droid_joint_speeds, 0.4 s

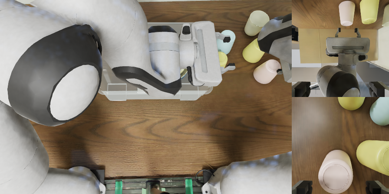R joints -10 15 -13 -143 9 158 -78, 429 -443 114, 1 0 -100, 100 4 1, 69. L joints -7 21 -31 -133 -121 115 27, 385 -214 252, 4 -100 0, 100 4 0, 78. Camera 30 38 891, 32 -1 -95, 0 -100 1

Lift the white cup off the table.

[-0.04, 0.26, 0.18, 0.53, 0.10, -0.14, -0.15, 0.10, 0.00, 0.00, 0.00, 0.00, 0.00, 0.00, 0.00, 0.00]
